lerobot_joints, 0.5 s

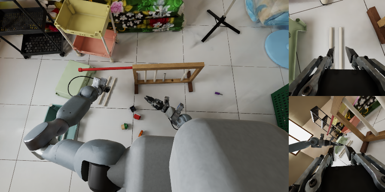R joints -62 70 -19 68 62 11 -41, 356 114 183, 49 87 0, 57 -32 -76, 33. L joints 51 -30 18 -76 -61 24 2, 456 412 76, 47 -12 -88, -25 -97 0, 34. Camera 75 114 1201, 28 1 -96, 6 -100 0
{"right_j1.pos": -62.0, "right_j2.pos": 69.7, "right_j3.pos": -18.9, "right_j4.pos": 67.8, "right_j5.pos": 62.1, "right_j6.pos": 11.1, "right_j7.pos": -40.7, "right_grip.pos": 33, "left_j1.pos": 50.7, "left_j2.pos": -29.9, "left_j3.pos": 18.4, "left_j4.pos": -76.4, "left_j5.pos": -60.6, "left_j6.pos": 23.7, "left_j7.pos": 2.1, "left_grip.pos": 33}

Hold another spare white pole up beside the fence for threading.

{"right_j1.pos": -62.0, "right_j2.pos": 70.4, "right_j3.pos": -19.1, "right_j4.pos": 67.7, "right_j5.pos": 62.3, "right_j6.pos": 10.7, "right_j7.pos": -40.4, "right_grip.pos": 33, "left_j1.pos": 50.2, "left_j2.pos": -31.3, "left_j3.pos": 18.5, "left_j4.pos": -75.9, "left_j5.pos": -60.3, "left_j6.pos": 23.2, "left_j7.pos": 1.3, "left_grip.pos": 33}
